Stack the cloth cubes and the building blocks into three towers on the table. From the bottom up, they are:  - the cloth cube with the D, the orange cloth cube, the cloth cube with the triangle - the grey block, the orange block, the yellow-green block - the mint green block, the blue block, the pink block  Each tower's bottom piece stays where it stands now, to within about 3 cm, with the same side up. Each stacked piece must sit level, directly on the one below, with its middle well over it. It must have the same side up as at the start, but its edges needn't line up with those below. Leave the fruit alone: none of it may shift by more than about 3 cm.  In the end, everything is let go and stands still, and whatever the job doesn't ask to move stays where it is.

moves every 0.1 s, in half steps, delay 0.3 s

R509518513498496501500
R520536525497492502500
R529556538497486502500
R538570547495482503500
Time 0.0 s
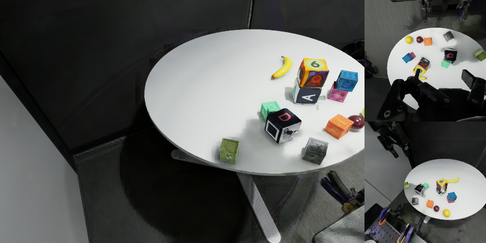C545 R597548377514598516410519461088e642453265

R543576551497480502500
R545578554497480502500
R545576554497480502500
R544574552497480502500
R543574551496480501500
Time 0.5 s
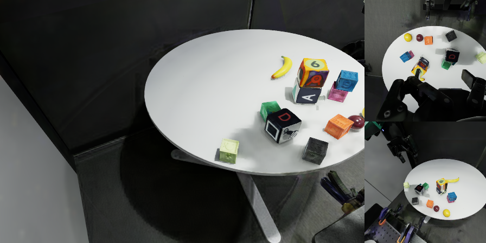C545 R602559385510598514413516453088e641452273

R541574552496480501500
R539572553497480502500
R540570557497480502500
R538570559495480503500
R537572560495480503500
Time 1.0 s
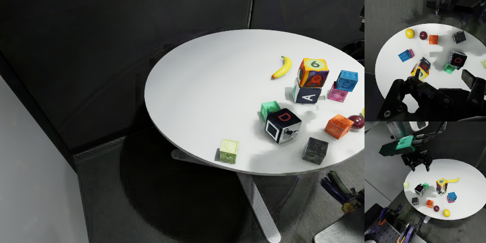C545 R610572393507599512419513443088e638452286

R537572560495480503500
R535574561495482503500
R537574560495482503500
R535574561495482503500
R538574561495480503500
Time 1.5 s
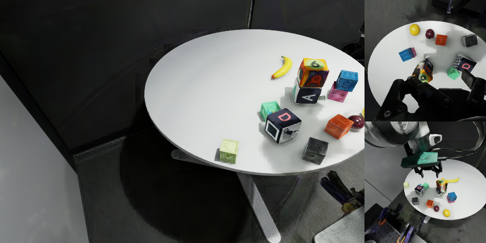C545 R617585402505599510426510434088e635455300

R538574561495480503500
R538574561495480503500
R536574562495482503500
R533574562497482502500
R532574563497482502500
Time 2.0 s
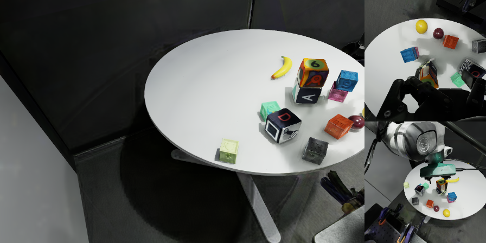C545 R624599411503600507434507426088e633461316

R531576561495480503500
R532576560496480505500
R533578562496482505500
R533578562496482505500
R531576561496482505500
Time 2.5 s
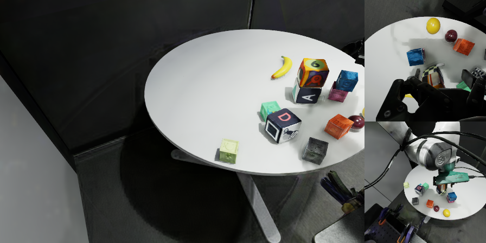C545 R632612420502600503442504418088e633470330

R526568555496484505500
R519556545496486505500
R515546539496488505500
R512538531498490504500
R510530525498490504500
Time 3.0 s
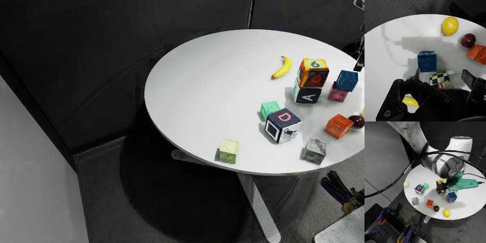C545 R638624429502600501450502413088e636480341

R508526519497492502500
R506520515497492502500
R502514510497494502500
R501508504497496502500
R500504500495496503500
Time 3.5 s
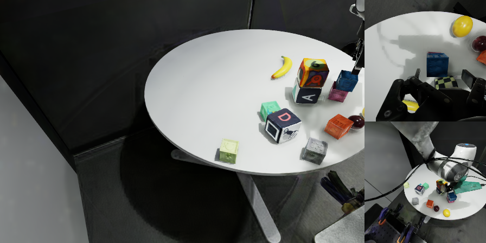C545 R641630434502600501454502411088e637486346

R500502497495498503500
hold
R502508496
R500514497
R500520497
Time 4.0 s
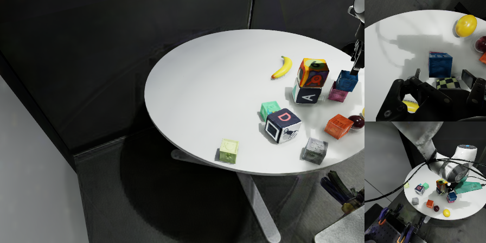C545 R641631435501600501455501411088e637488347

R499518498
R497512500
R498506501
hold
hold
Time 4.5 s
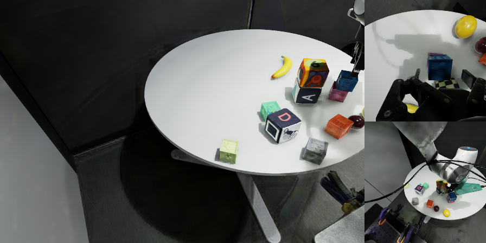C545 R641634434501600499455500410088e638489348

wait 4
R494512502
R490524502501498502500
R490540502
R493552505
R499554506
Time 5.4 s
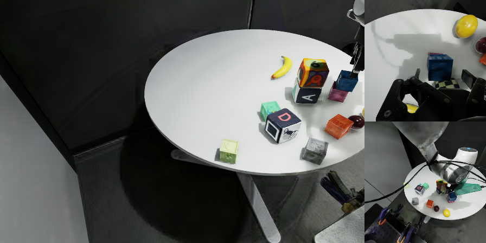C545 R641635434500600499456499410088e638491349

R501552509
R501536509
R500522510
R500510510504500499460
R500502510504500499460
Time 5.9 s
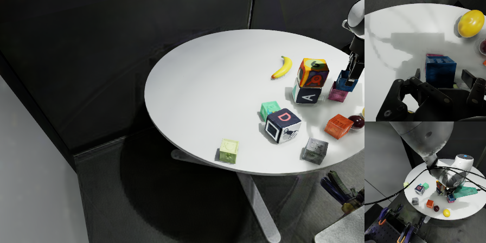C545 R640644433500600498457498410088e638495352

R500500507504500499460
R500500507503500498460
R501500504502500499460
R500502503502500499460
R500502503502500499460
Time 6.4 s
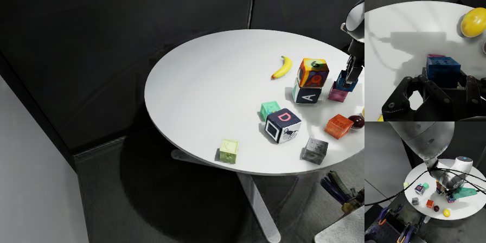C545 R640645434500600499457499410056e638497353

R500502503502500499460
R500502503502500499460
hold
hold
hold
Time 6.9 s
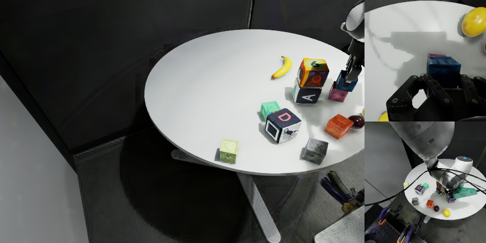C545 R640645434500600499457499410048e638497353

hold
R500486497
R500470497
R498440494
R497412492
R484374477
R471348459
R447342437492502499490
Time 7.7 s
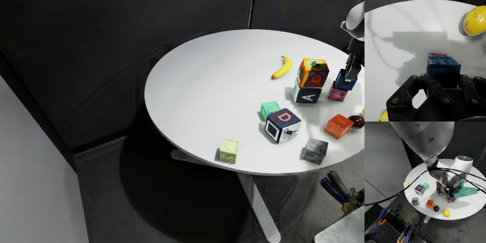C545 R639642437500600502457501410048e638494351

R457378435492504499490
R445388424492504499490
R443414422492504499490
R437426424491504497490
R432436428492504496490
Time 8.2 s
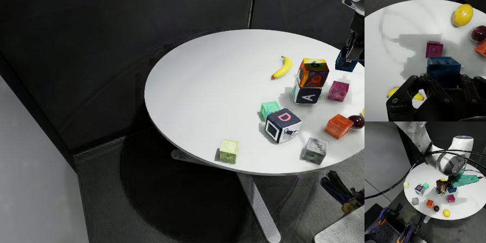C545 R630620435499600503458503409048e635482342

R430444432492502496490
R427456434493508497490
R429466437493512497490
R429476440493522497490
R428484445493530497490
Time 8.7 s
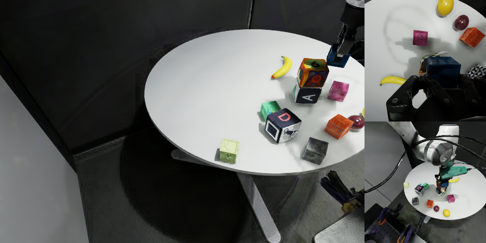C545 R615612428498600503457502410048e630475335

R428494450495536496490
R429500454495538496490
R431510460495538496490
R434520468498540497490
R437532473498540497490
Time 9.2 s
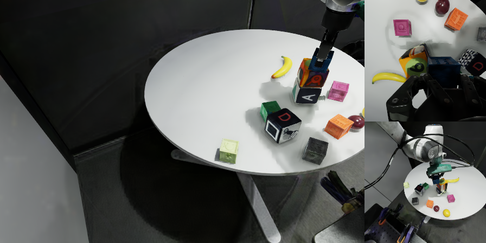C545 R598613421498600501443500418048e624473333

R439540479498540497490
R439546482498540497490
R438550487499542498490
R438554492499542498490
R441558495499542498490
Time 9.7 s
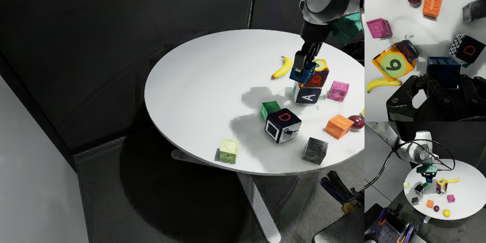C545 R584619415499600500426500432048e616476333

R444560497499540498490
R453558499499538498490
R467546501499530498490
R478540503496526498490
R485532503496524498490
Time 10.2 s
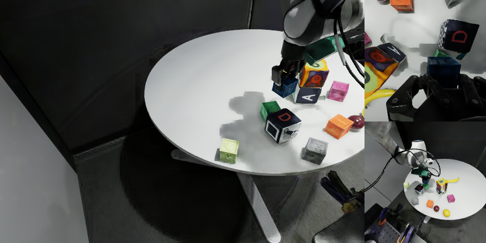C545 R572631412499600501413500451048e608484336

R489526505497522500490
R492522503499518498490
R493518500499516498490
R496512501499512498490
R497504500499510498490
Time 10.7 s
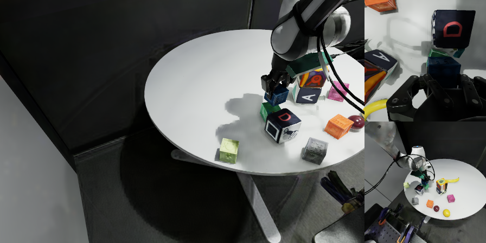C545 R568638412499600501408500462048e604490339

R500498500499508498490
R503496500496506498490
R502494499496506498490
R502500499496506498490
R502508496496504498490
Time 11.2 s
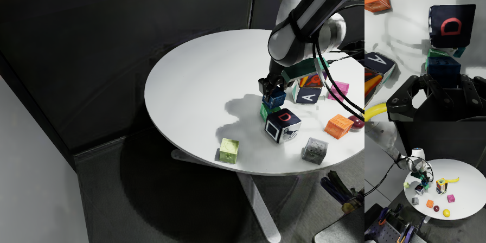C545 R567641413499600501406500465048e602492340

R503514493
R503514493
R502510496
R500504497
hold
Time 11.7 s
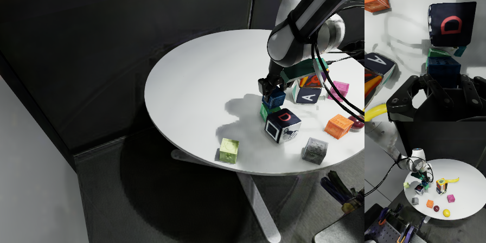C545 R567642413500600501406500466048e602493340

R500498497
R502498496
R502498496
R502498496
R502498496
R500498497
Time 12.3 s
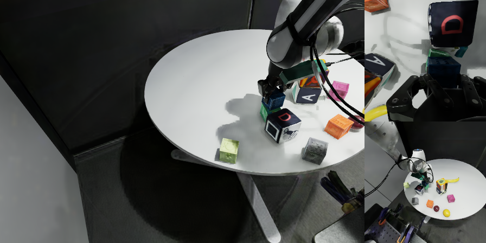C545 R567643413500600501406500467048e602494340

hold
hold
hold
R500504500
R497510500
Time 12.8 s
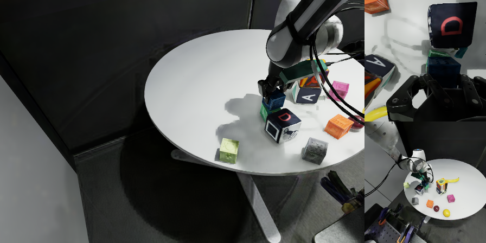C545 R567643412500600500406500467048e602494340

R497514500
R498518501
R497516502
R498514504
R498510504501500502540
R498506504501500502540
R498502504501500502540
R498500504501500502532
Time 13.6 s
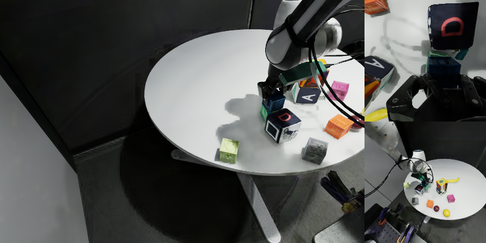C545 R567644412501600499406500467048e601495341

R498488501501500502523
R500474500501500502514
R500452500501500502505
R500430497
R529408499
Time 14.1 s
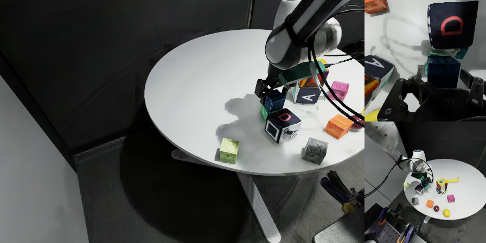C545 R567644413500600499406500467089e602494340

R558394499
R578400497
R588412493
R592428489
R592438489497494500500
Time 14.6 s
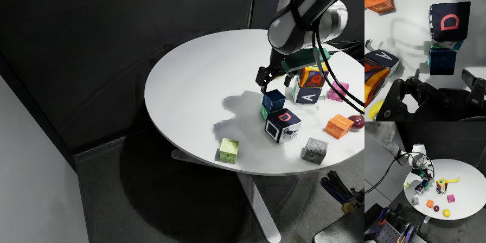C545 R570631416500600501405500469089e605487338

R592448489497484500500
R594452491500474500500
R596460494500466500500
R599466495500462500500
R597476496500460500500
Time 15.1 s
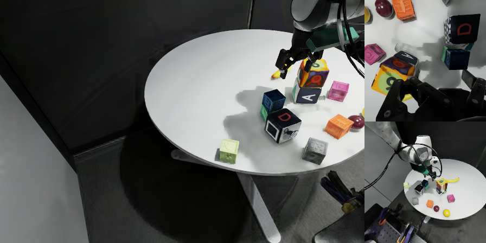C545 R585621418500600500406500467089e613479335

R594484498500460500500
R590494500500458500500
R588502504500458500500
R583514508501458502500
R580522513501458502500
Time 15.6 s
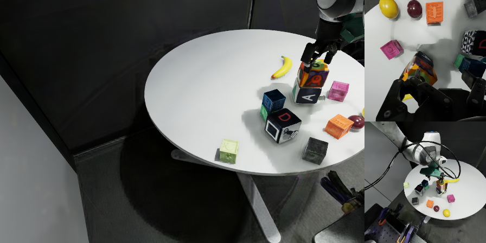C545 R603619421501600500414500449089e621476335

R576536518501458502500
R572546526503458500500
R566556535504458502500
R561562543504460502500
R558568545505460504500
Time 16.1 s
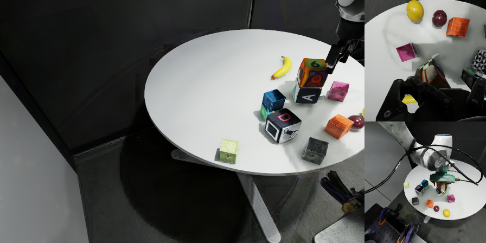C545 R619622422501600498427499432089e628478338

R556570549507460503500
R552570549507466503500
R544566550507472503500
R531552544507480503500
R523546540507484503500
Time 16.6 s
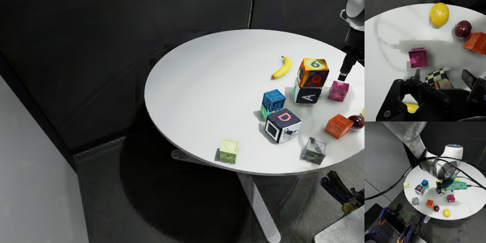C545 R631633427501600497442498419089e634485345

R518538536507488503500
R516534533506490501500
R515530531506492501500
R512526528506492501500
R510520522505492504500
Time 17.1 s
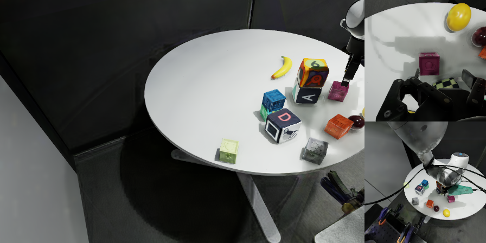C545 R636641431501600497447498415089e637493351

R510514518504492502500
R508508514504492502500
R504506512504492502500
R502504510504492502500
R501510509504492502500
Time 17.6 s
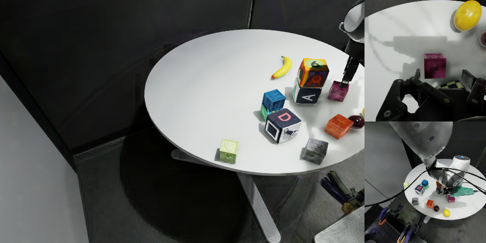C545 R638644433501600498447499415089e638497352

R503516508504494502500
R502520506504496502500
R502520506
R499514506
R499508506
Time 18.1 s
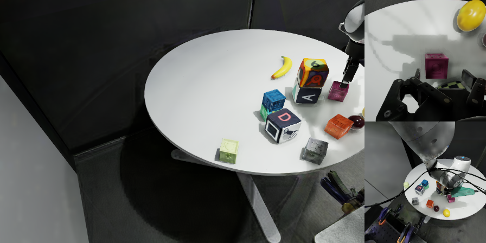C545 R638646434500600498449499414089e639498353

R500504507
R500500507
R500500507
R501502504
hold
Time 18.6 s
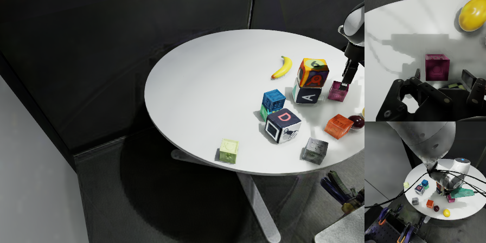C545 R638647434500600499449499414089e640499354

hold
hold
hold
hold
hold
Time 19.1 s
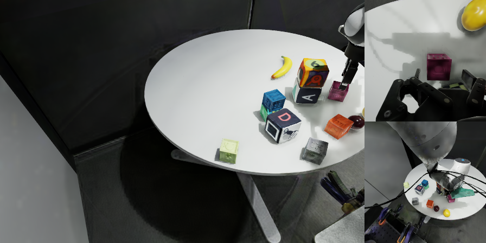C545 R638648435500600500450500414089e640500354

R500510503500498500500
R499520506500496500500
R499536506
R499548506
R501552504
R502550506
R500536507
R500522507
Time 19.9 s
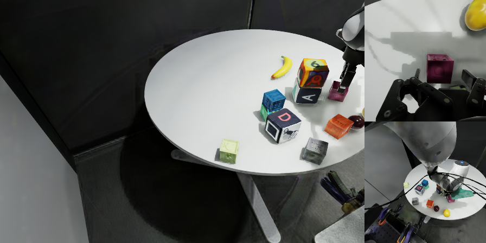C545 R638653435500600500451500413089e640503355

R500510507500498500460
R502502506500498500460
R501500504500498500460
R501500502500500500460
R500500500500500500460
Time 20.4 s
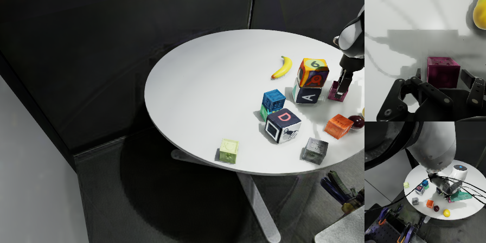C545 R638658435500600500452500412076e640507357

R500502500500500500460
R499502498500500500460
R500504497500500500460
R500504497500500500460
R499502498
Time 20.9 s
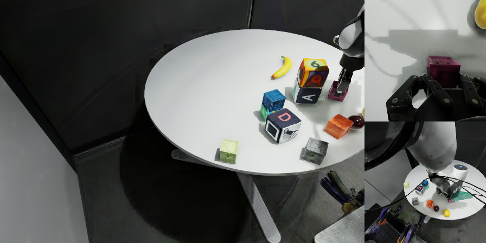C545 R638657436500600500452500412049e640507357

R500504497
R500504497
R499502498
R500488497
R499472496
R499442496
R498412494
R495368489
R492336479
R494362470494502499490
R486356456492502499490
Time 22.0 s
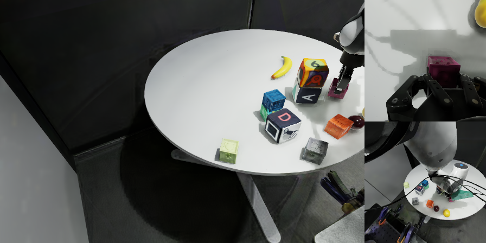C545 R638652438500600502452502412049e640503355

R478354447492502499490
R458348437494502499490
R442340431494504499490
R453378436494506499490
R450402435495506496490
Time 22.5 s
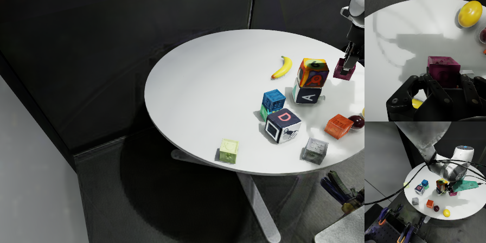C545 R634629437499600502454501411049e640488347

R448424436495506496490
R437438437495516496490
R426444439495526496490
R418452442495532496490
R415458445496536498490
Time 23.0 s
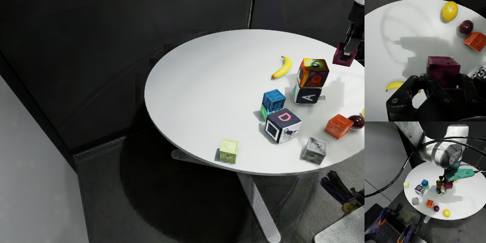C545 R623613431499600502453501412049e636476338

R416468449496538498490
R417476451496540498490
R417486455496540498490
R420494458496540498490
R420500463498540497490
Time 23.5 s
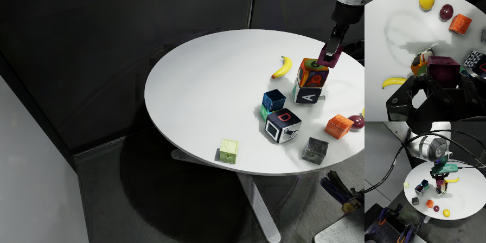C545 R606610424499600501438500421049e630473334

R422508469499540498490
R422518472499540498490
R422526476499540498490
R421532482500534500490
R419534486500526500490
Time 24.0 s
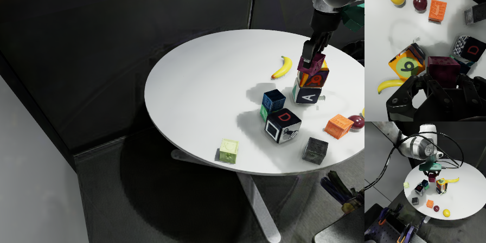C545 R590612418500600500424500436049e623474333

R423536491502518499490
R431534492502514499490
R446526496502512499490
R458522500502510499490
R468518503502508499490
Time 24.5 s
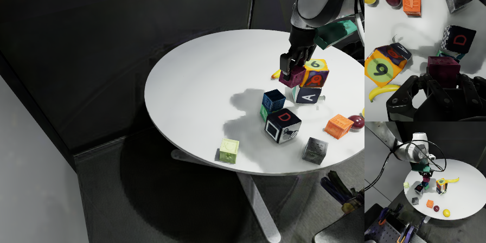C545 R576620413500600499417499445049e617478335

R473514504502508499490
R477512502500508497490
R480508502500508497490
R482502503500508497490
R489496505502508499490
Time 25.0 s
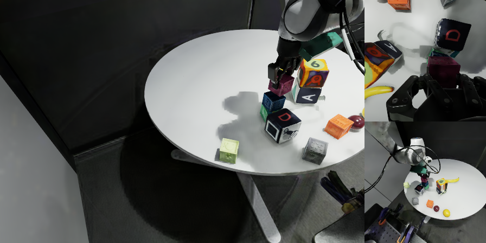C545 R569626412499600499416499445049e613482337

R495494506502508499490
R496492505502508499490
R496492505502508499490
R496496505502508499490
R495504503502506499490
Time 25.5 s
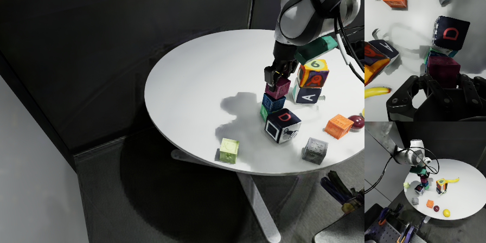C545 R568628412499600499416499446049e611483338

R496510501
R497512500
R497510500
R498504501
hold
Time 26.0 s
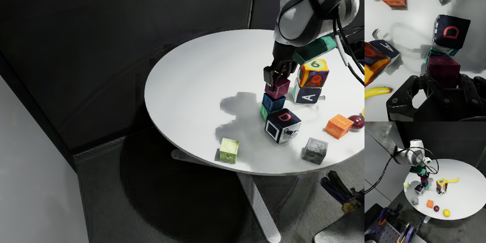C545 R568628412500600500415500447049e611484338

R497498502
R496496501
R497498500
hold
hold
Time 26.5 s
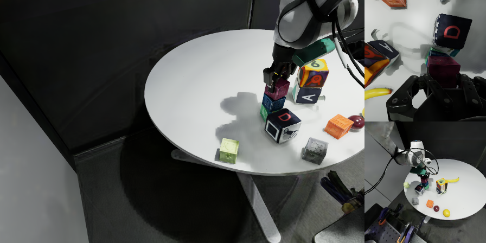C545 R568629412500600500415500448049e610484338

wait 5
R499504498
R499508498
R499512498
R497514500
R497510500
R497508502
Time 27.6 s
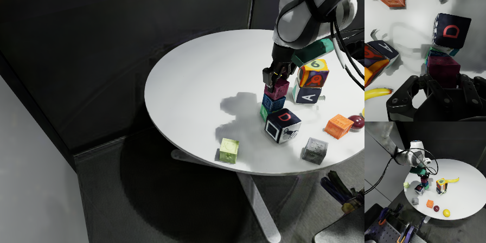C545 R567630412500600500414500448049e610484338

R496504505500500500540
R496504505500500500540
R497500502500500500540
R498498501500500500532
R499484498500500500523
